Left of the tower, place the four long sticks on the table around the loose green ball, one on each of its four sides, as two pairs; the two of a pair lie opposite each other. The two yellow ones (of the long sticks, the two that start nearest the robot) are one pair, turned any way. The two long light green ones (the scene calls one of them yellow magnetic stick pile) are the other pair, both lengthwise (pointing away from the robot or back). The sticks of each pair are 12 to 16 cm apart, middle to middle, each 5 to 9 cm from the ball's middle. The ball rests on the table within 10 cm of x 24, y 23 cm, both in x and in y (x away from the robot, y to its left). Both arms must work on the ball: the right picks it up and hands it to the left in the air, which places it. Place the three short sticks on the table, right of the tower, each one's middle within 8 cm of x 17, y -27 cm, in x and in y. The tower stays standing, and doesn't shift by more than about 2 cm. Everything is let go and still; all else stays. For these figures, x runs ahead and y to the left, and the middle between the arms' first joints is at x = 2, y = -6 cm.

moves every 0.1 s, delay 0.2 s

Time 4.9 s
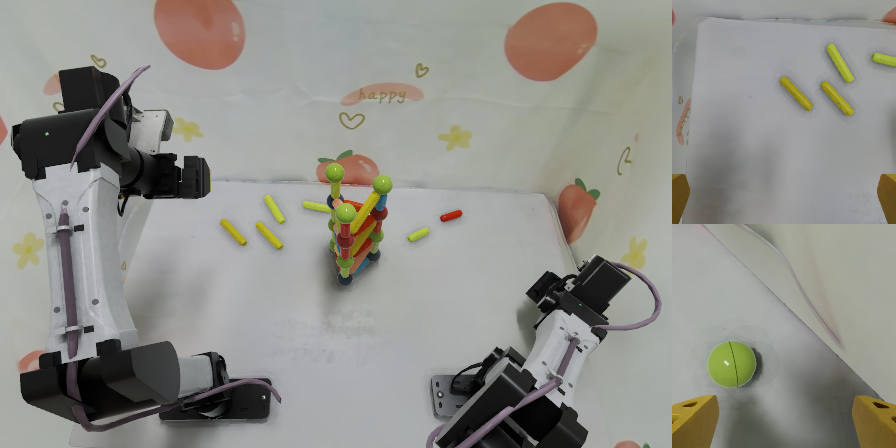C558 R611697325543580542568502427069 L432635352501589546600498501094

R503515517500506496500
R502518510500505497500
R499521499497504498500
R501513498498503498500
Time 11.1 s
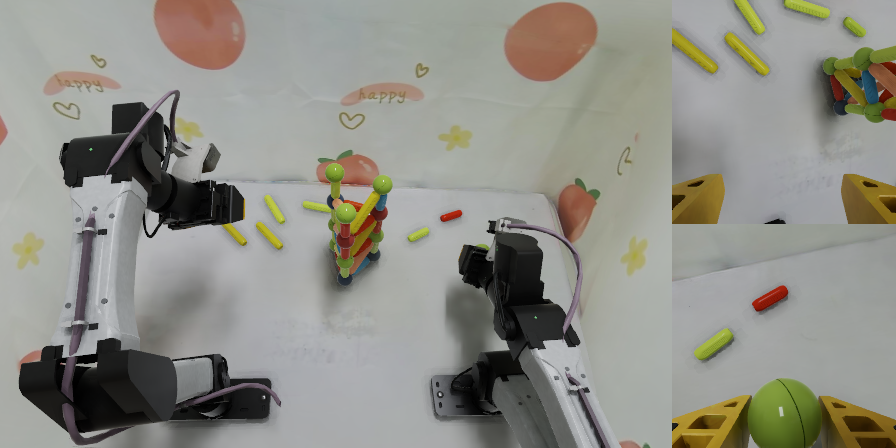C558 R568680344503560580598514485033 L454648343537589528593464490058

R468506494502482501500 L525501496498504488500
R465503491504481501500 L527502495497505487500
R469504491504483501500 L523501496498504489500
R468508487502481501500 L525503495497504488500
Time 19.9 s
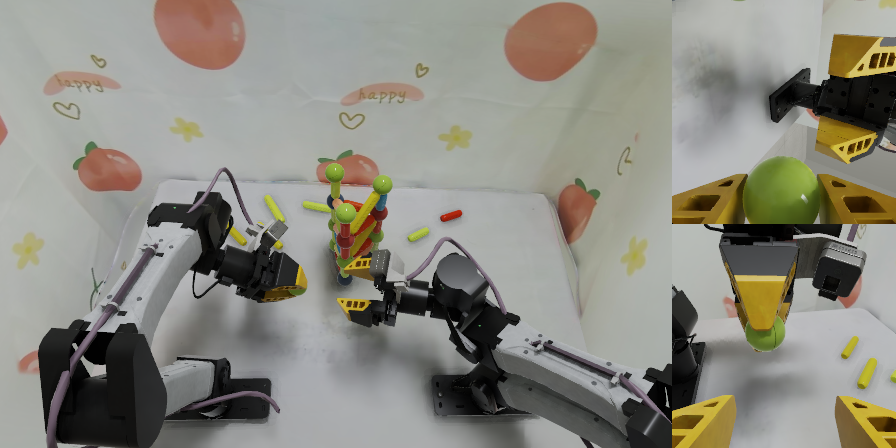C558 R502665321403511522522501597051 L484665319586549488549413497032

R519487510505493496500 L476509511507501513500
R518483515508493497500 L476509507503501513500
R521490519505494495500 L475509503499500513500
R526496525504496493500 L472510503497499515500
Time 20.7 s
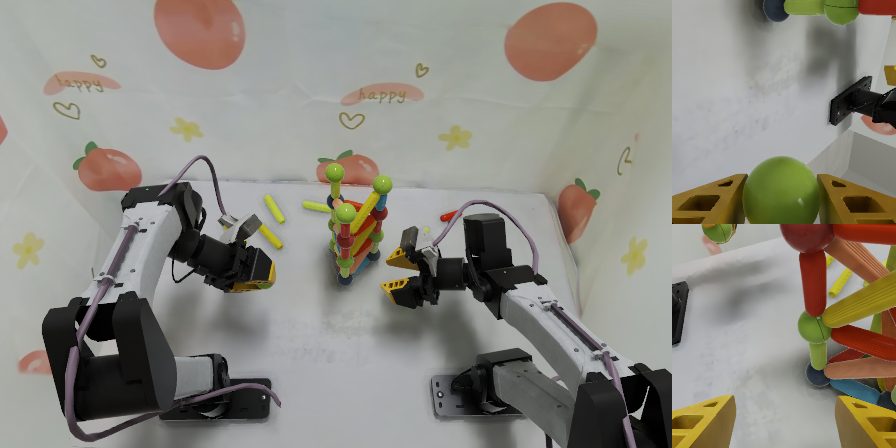C558 R521677331409538517525516595051 L469671324571570490570429495032

R522495527510496495500 L477509503498499513500
R523497529509496494495 L476511506499499513500
R527501530506498492495 L473512510500499515500
R532505535504499489495 L470515512501498516500
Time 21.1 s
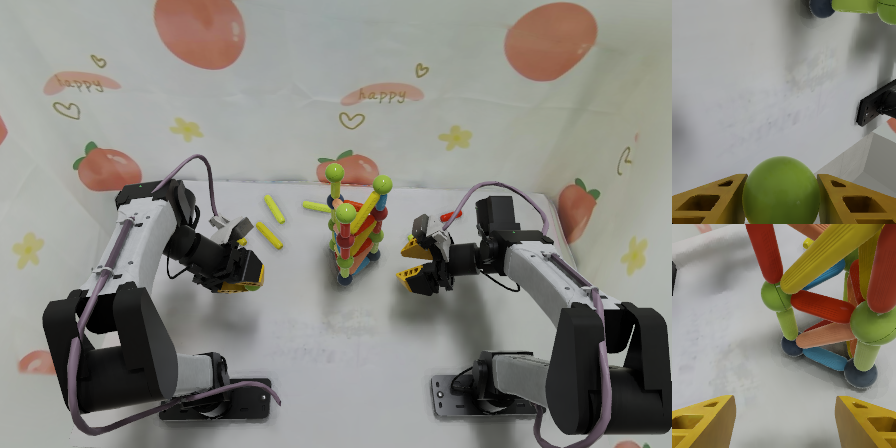C558 R529680337412546514525519595050 L462675324562578488578438497032

R525503528505499491500 L475511510501498513500
R526504528503499490500 L475512510500497514500
R529507529498500490500 L472514512501497516500
R534510534496501488500 L468516514501497518500
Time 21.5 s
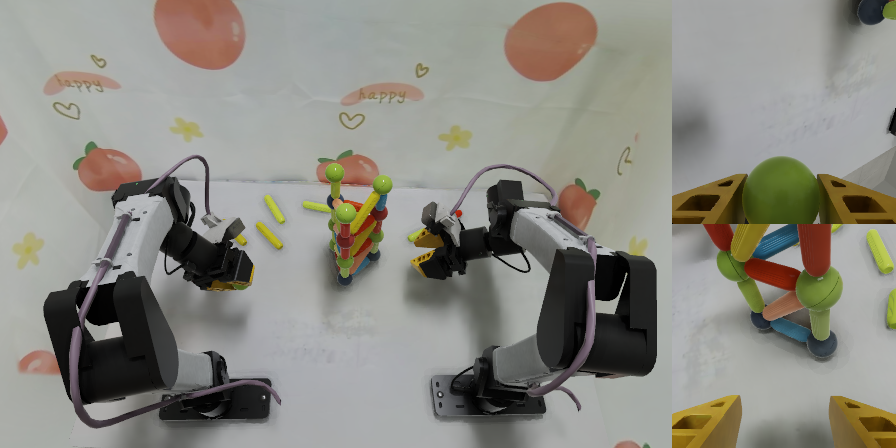C558 R537683345416554511525519595045 L455679327551585488585448497032

R526507526498500491500 L475511509500497514500
R519508526495500491500 L472515510499497516500
R515511530491501492500 L468520513501496519500
R513511528491502493500 L470519511500496517500
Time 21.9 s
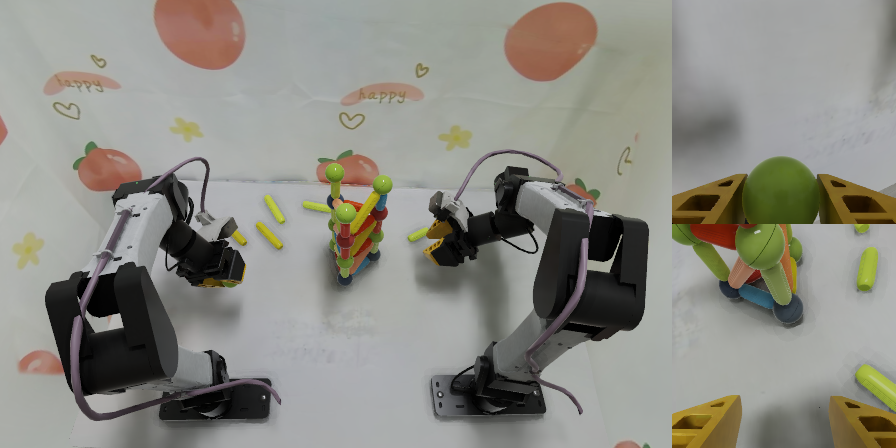C558 R545687352422563507527524593044 L449684330539592490592461496032

R498510527493502494500 L471522505498495517500
R483506527496502495500 L471527503497495518500
R475505528497502496500 L472529501497495518500
R470503527498504496500 L478530497496496517500
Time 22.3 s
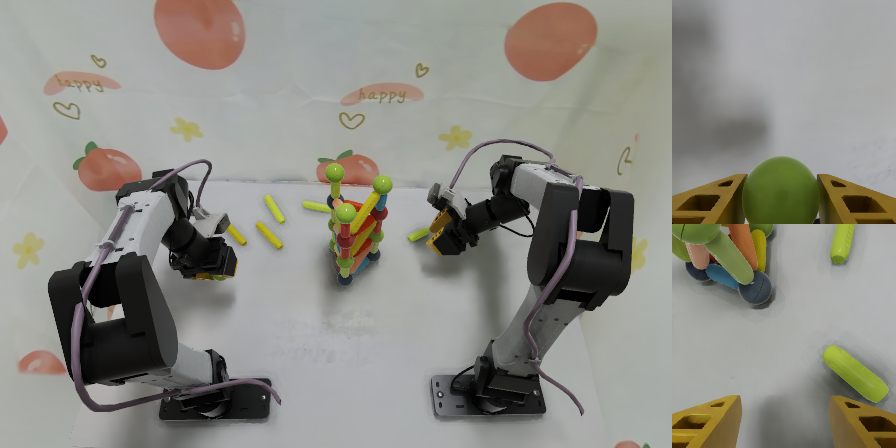C558 R547693359428569501529529591044 L441690336524597495597476496032

R468502527499505496500 L483531495496496516500
R464501527500505495500 L486532493496496515500
R476499519499505497500 L490523492496497511500
R477500518499506497500 L492515496498497507500
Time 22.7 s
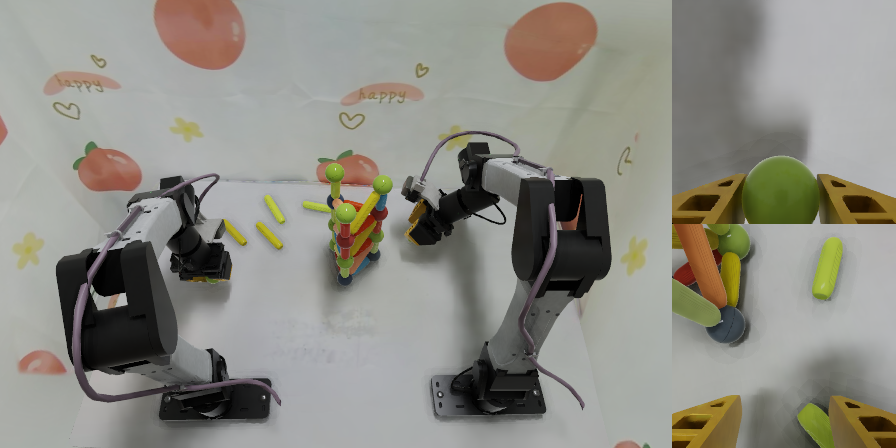C558 R536696367432573502529525592044 L435700338509600497600491499032

R477499521501506497500 L493510502501497505500
R473500520502504496500 L495510503501498504500
R475499518502504497500 L496510500500498503500
R485497515501504498500 L496508498499498503500
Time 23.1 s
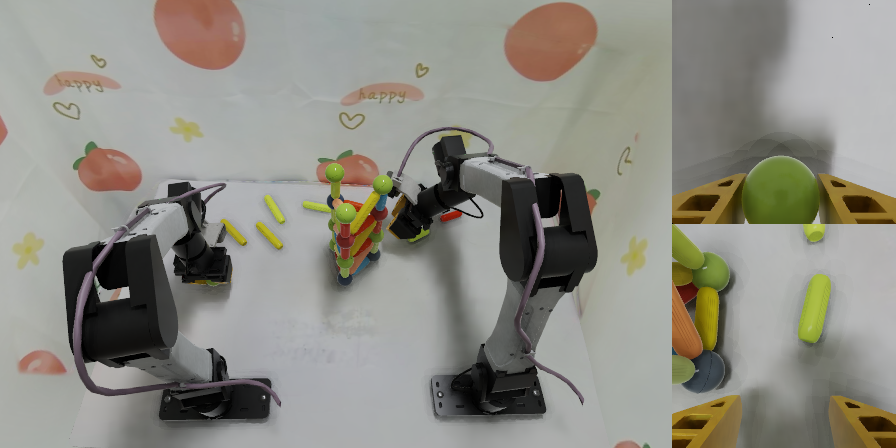C558 R528697372435576505532521593044 L433704340504600498600496500032

R489495516502504499500 L497506496499498503500
R491494518503504500500 L497505495498498503500
R489493518504503500500 L498504495498498502500
R490494516503502500500 L498504496498499502500
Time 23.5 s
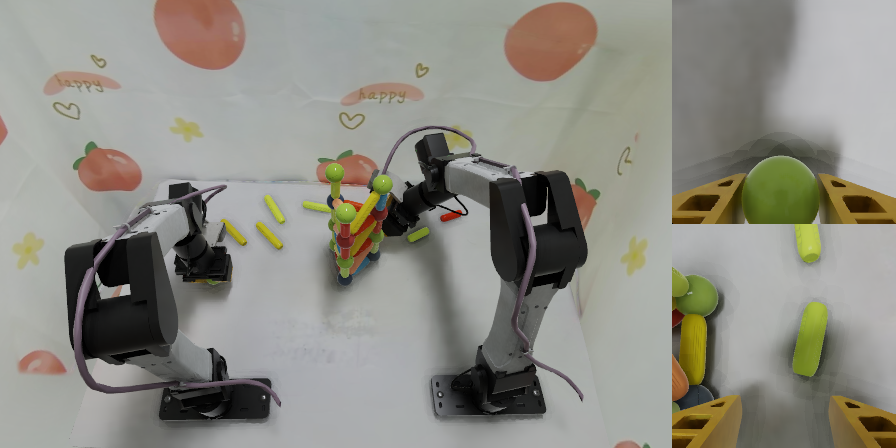C558 R523698374438578508534517593044 L433705341503600500600497500032

R490494515503502501500 L498504496
R491493515503502501500 L498503496
R491493514503502501500 L499502498
R491493514503501501500
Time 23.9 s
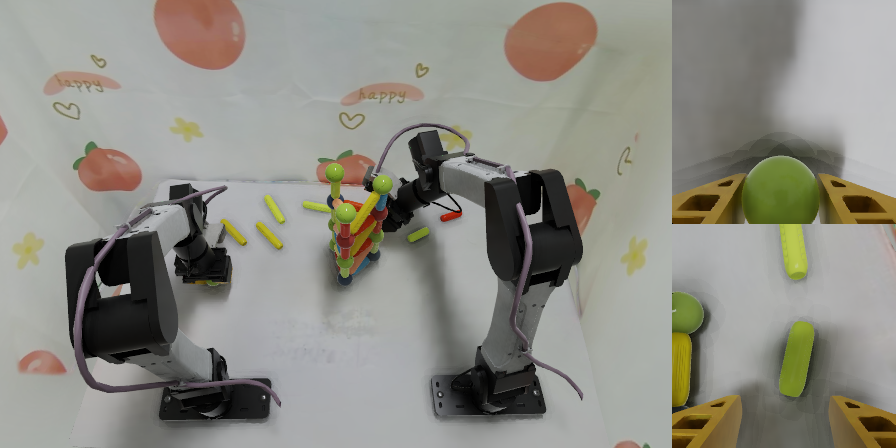C558 R521698377439578512535514593044 L433706340502600499600498501032

R493493512
R495494510
R496493509
R496493509
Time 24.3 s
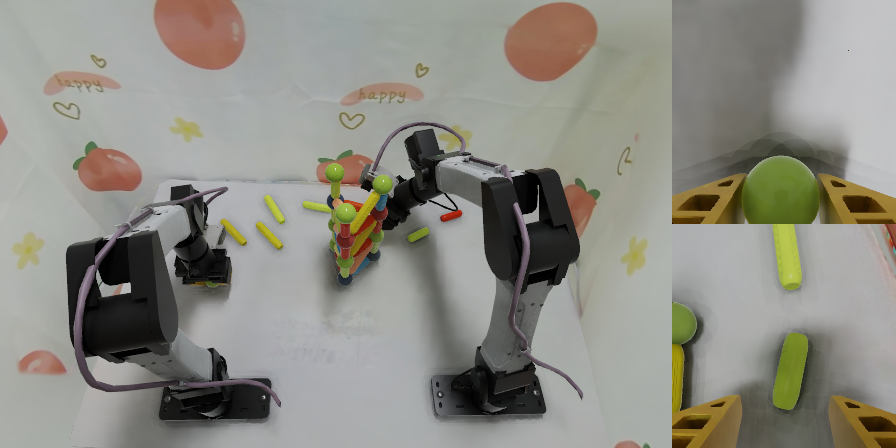C558 R519698379439578513535512593044 L432706340501600498600499501032

R496493509
R495493509
R496495506
R497497503
R499499501
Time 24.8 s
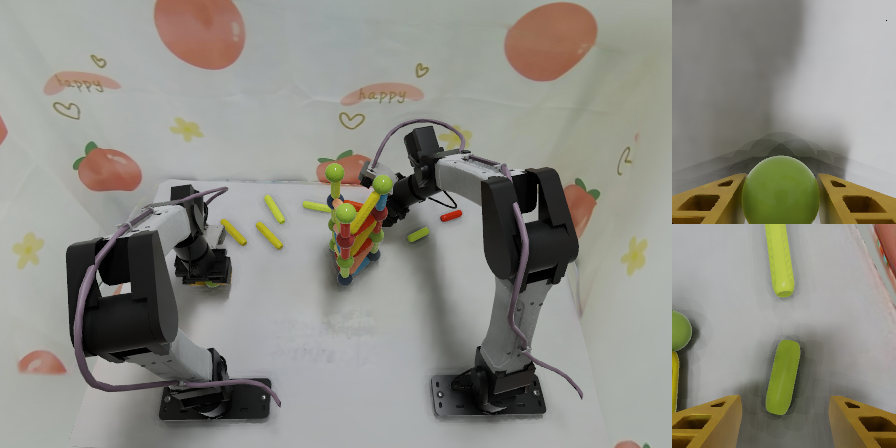C558 R519697380439578514536511593044 L432707340501600498600499501032

hold
hold
hold
L500500500501500500526
L500500500501500500526
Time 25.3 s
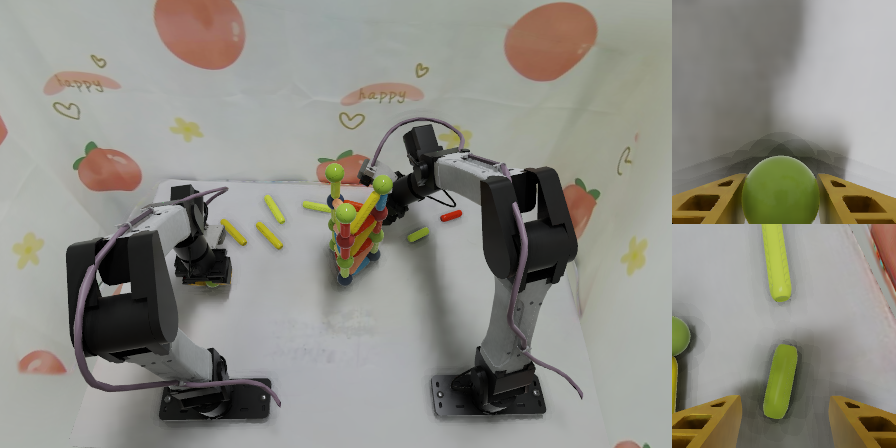C558 R518697381439578515536511593044 L432707340501600498600499501032

L500499499500500500514
hold
hold
hold
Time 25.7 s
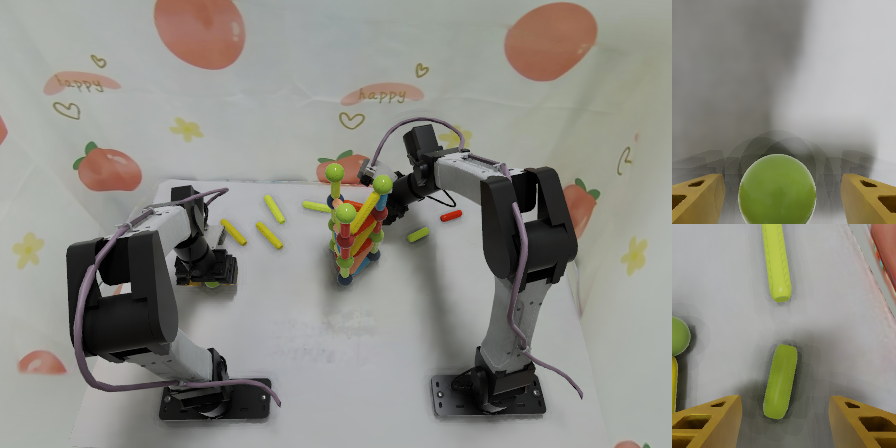C558 R518697381438577515536511593044 L432707340501600498600499501057

L498489508504500501500
L497480515507500501500
L499469521509493502495
L500460526510487502495
L503463528509480502490
L505470528506476502490
L507479528504473502494
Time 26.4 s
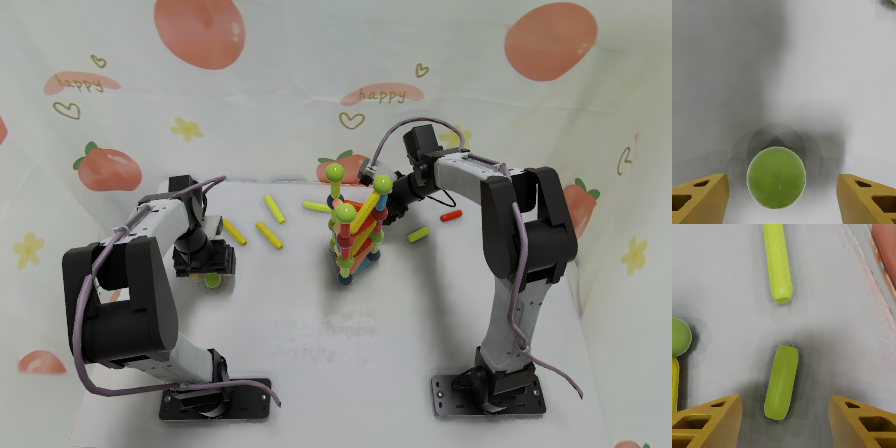C558 R518697381438577515536511593044 L433700344500600503600500507051

L507486529503471502500
L506494529502470502500
L505496530502470503500
L504497532503472503500
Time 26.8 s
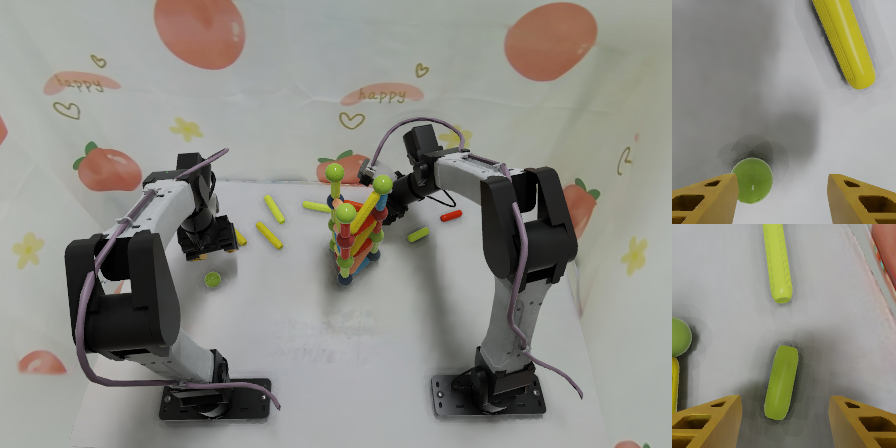C558 R518697381438577515536511593044 L436694352498600506595500530044

L503497530504475503500
L502497526504479503500
L500497519504484503500
L499497517504487503500
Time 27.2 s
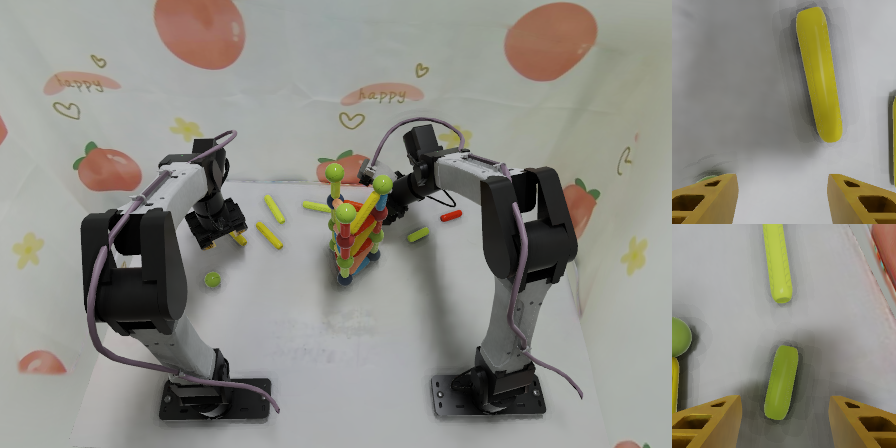C558 R518697381438577515536511593044 L439694360494600507585502552044

L499497517504490502500
L499497519504491502500
L499497519504493502500
L499497518504493502500
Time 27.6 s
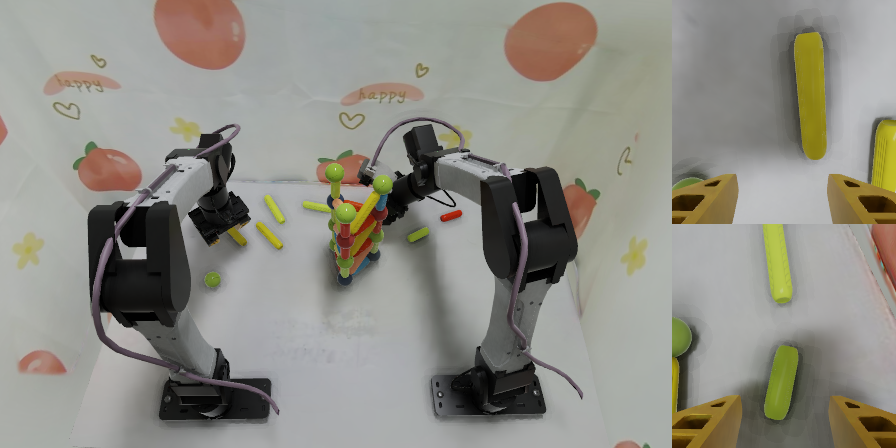C558 R518697381438577515536511593044 L440695363492599507578502562044

L499497518504494502500
L499497517504494502500
L499497514504495502500
L499497512503497502500
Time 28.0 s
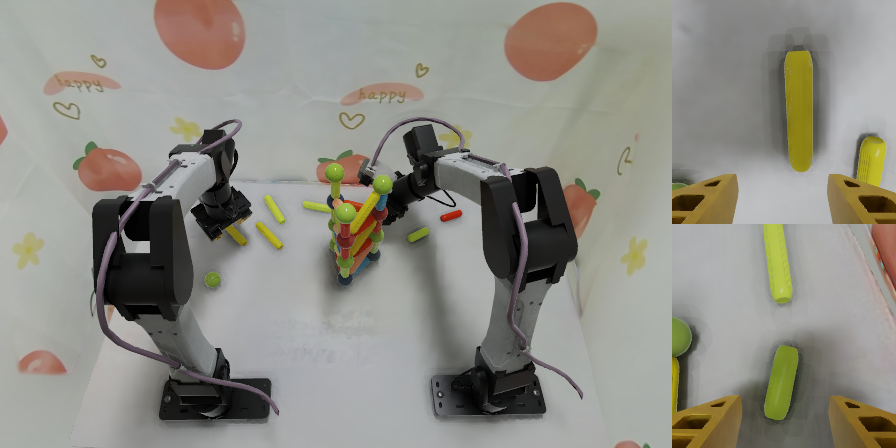C558 R518697381438577515536511593044 L440695367491599509575501567044

L498497510503498502500
L498497510502499501500
L498497509
L498497509
